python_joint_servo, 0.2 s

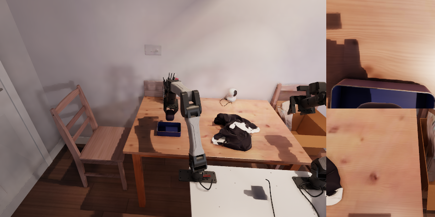R joints 1 73 71 -42 -1 -1, 335 -299 232, 72 2 -69, 3 -100 0, 74. L joints 22 120 111 -64 2 18, 402 471 137, 29 8 -95, 7 -100 -6, 48. Camera -601 446 852, 83 6 -55, 7 -100 0
right.servo_j([0.011, 1.272, 1.238, -0.728, -0.014, -0.014])
right.gripper.move(0.074)
left.servo_j([0.379, 2.086, 1.942, -1.119, 0.027, 0.308])
left.gripper.move(0.048)

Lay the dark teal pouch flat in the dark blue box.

left.servo_j([0.391, 2.298, 2.079, -1.321, 0.019, 0.394])
left.gripper.move(0.043)
